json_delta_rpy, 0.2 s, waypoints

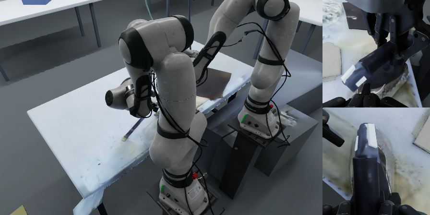R 336 -13 100, -2 -1 -100, 68 -73 0, 33. L 374 77 111, -2 -80 -61, -100 -1 4, 0. Camera -326 682 950, 55 -49 -68, -67 -74 0

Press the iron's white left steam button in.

{"right": {"position": {"x": -3.4, "y": 3.3, "z": -11.7}, "rotation": {"roll": 0.7, "pitch": -0.8, "yaw": -0.7}, "grip": 0.00}, "left": {"position": {"x": 4.6, "y": -6.9, "z": -10.0}, "rotation": {"roll": 0.8, "pitch": -1.8, "yaw": 0.0}}}
